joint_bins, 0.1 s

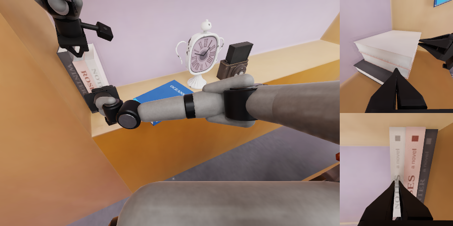R joints -57 -14 -85 -80 -112 5 -63, 502 326 116, 89 41 -21, -42 91 -1, 9. L joints -119 48 -109 -80 32 40 -52, 523 368 247, 33 34 -88, -83 -34 -45, 0. Torso joints 520. Base. Camera 65 60 434, 70 1 -72, 0 -100 -1

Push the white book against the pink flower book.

128 132 127 120 129 128 123 29 126 127 128 129 127 128 126 0 128 128 128 128
